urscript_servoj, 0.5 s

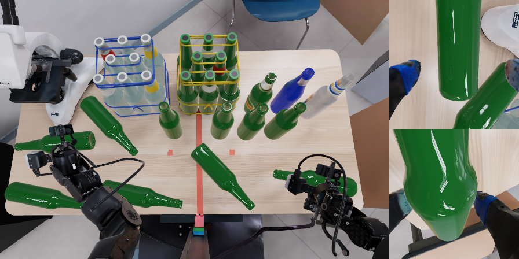R joints -13 79 -40 97 10 8 -32, 183 -354 91, 33 -22 -92, 89 -26 38, 64. L joints -23 -6 -48 65 -30 38 31, 306 423 92, 38 47 -80, 89 7 46, 91. Camera 155 -4 873, 25 2 -97, -1 -100 -2
servoj([-0.2268, 1.3742, -0.6935, 1.6968, 0.1747, 0.1436, -0.5580]) # right
rq_move(80) # right
servoj([-0.4028, -0.1119, -0.8343, 1.1350, -0.5214, 0.6614, 0.5434]) # left
rq_move(4) # left

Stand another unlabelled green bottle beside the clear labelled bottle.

servoj([-0.1282, 1.3955, -0.5626, 1.5078, 0.4361, 0.2636, -0.2600]) # right
rq_move(194) # right
rq_move(0) # left
